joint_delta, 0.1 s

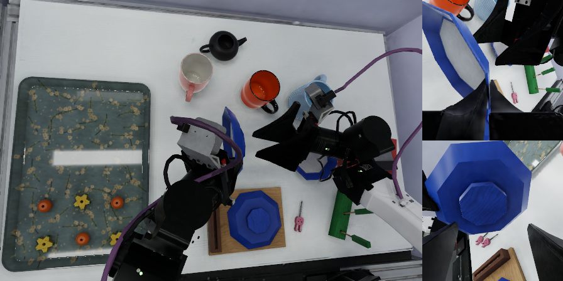R joints 18 107 61 36 -59 41, 377 -22 182, 23 97 -9, 61 -21 -76, 81. L joints -28 77 57 0 18 -36, 334 50 237, 65 -69 -32, -39 -66 64, 3. Camera 300 200 708, 15 -21 -97, -2 -98 21

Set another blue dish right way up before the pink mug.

R459357453246525309501 L454553592350393624497
